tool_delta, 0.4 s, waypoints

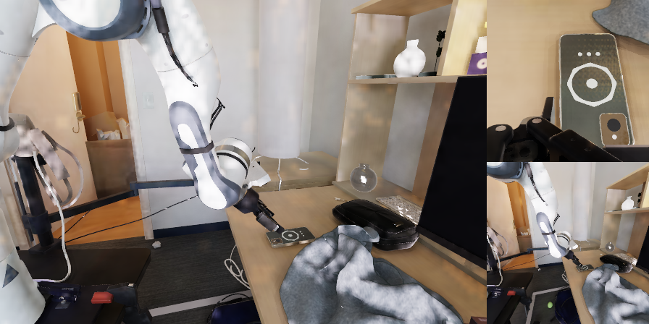R 103 408 665, 71 68 15, 20 0 -98, 88. Camera 471, 0 30 95, 100 0 0

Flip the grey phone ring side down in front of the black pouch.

R463497539502506499500
